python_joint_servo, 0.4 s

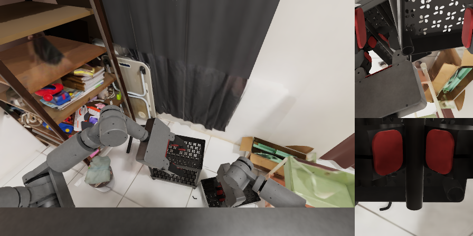R joints 115 -94 41 61 16 -80 -57, 412 -255 89, 1 1 -100, -98 -19 -1, 3. L joints -119 -96 148 -97 -28 87 -144, 509 -21 378, 13 -48 -87, 94 -21 26, 106. Torso joints 159. Base. Camera 135 -1 1093, 68 0 -73, 0 -100 0
right.servo_j([2.000, -1.636, 0.710, 1.062, 0.286, -1.389, -0.996])
right.gripper.move(0.003)
left.servo_j([-2.075, -1.675, 2.578, -1.697, -0.488, 1.511, -2.507])
left.gripper.move(0.106)
torso.move(0.159)
base.move(0.000, 0.000, 0.000)

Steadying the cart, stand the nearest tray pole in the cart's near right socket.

right.servo_j([1.997, -1.628, 0.716, 1.109, 0.285, -1.429, -0.992])
right.gripper.move(0.000)
left.servo_j([-2.050, -1.687, 2.573, -1.700, -0.463, 1.516, -2.493])
